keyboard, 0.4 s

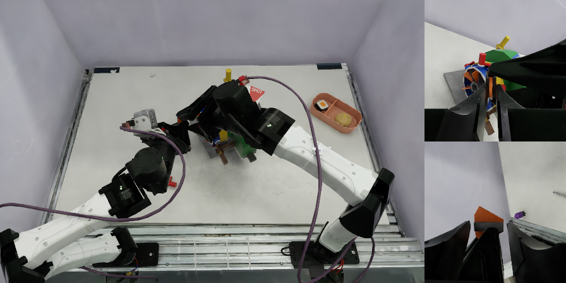R -77 637 443, -64 49 59, 47 86 -21, 50. L -95 638 429, 14 0 99, 85 -51 -13, 11. Camera 971, -2 86 51, 100 2 0

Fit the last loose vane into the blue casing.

R> d7 r6 s6 L> x11
